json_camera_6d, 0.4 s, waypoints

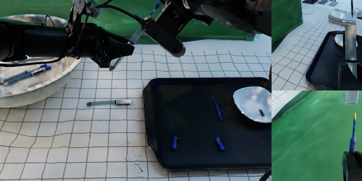R 61 -185 441, -22 -37 90, -78 -49 -39, 6. L -21 -97 491, 88 -4 47, 39 63 -67, 13. Camera 518, 3 -67 -74
{"right": {"position": [0.061, -0.185, 0.441], "rotation": [-0.586, 0.789, 0.183, -0.780, -0.489, -0.389], "gripper": 0.006}, "left": {"position": [-0.021, -0.097, 0.491], "rotation": [0.275, -0.774, -0.571, 0.387, 0.632, -0.671], "gripper": 0.013}}

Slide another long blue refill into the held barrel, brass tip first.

{"right": {"position": [0.061, -0.181, 0.448], "rotation": [-0.583, 0.793, 0.177, -0.785, -0.493, -0.376], "gripper": 0.000}, "left": {"position": [-0.021, -0.097, 0.491], "rotation": [0.274, -0.774, -0.571, 0.387, 0.632, -0.671], "gripper": 0.000}}
